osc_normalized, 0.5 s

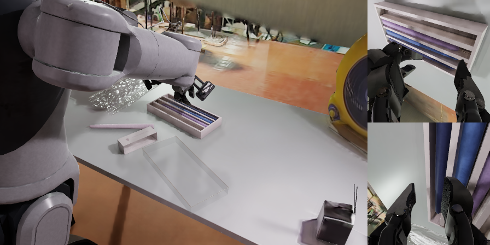R 579 -28 57, 42 -5 -91, -90 9 -42, 34. L 503 82 121, -6 -59 -81, 7 80 -59, 62. Camera -254 -623 665, 66 49 -57, 60 -80 0

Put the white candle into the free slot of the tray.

[-0.258, 0.144, 0.048, -0.024, 0.074, 0.200, 0.34, 0.023, 0.237, 0.084, 0.005, 0.002, 0.003, 0.00]
